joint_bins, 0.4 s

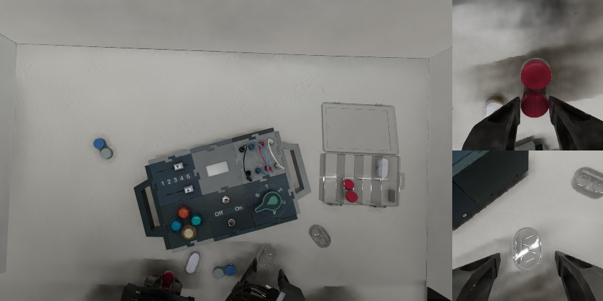R joints 78 15 54 -49 41 147, 148 -106 51, 45 -21 -87, -42 -91 0, 63. L joints -54 6 64 0 20 140, 117 139 42, 0 0 -100, 25 97 0, 27. Camera 420 9 631, 3 -2 -100, 1 -100 2

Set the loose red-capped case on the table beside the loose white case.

128 135 128 122 124 136 234 129 135 128 128 122 129 55
